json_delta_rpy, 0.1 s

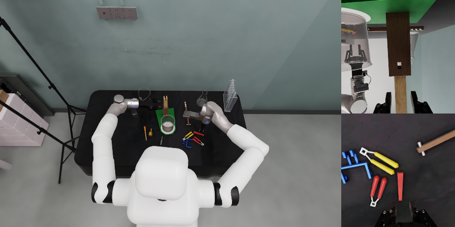R 465 -232 68, 2 1 -100, 94 -33 1, 25. L 600 63 164, 18 -95 -26, 98 19 0, 35. Camera -128 -15 1243, 52 0 -85, 2 -100 2

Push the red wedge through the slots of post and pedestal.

{"right": {"position": {"x": -0.4, "y": 0.3, "z": -2.6}, "rotation": {"roll": -0.1, "pitch": 0.2, "yaw": 0.1}, "grip": 0.34}, "left": {"grip": 0.51}}
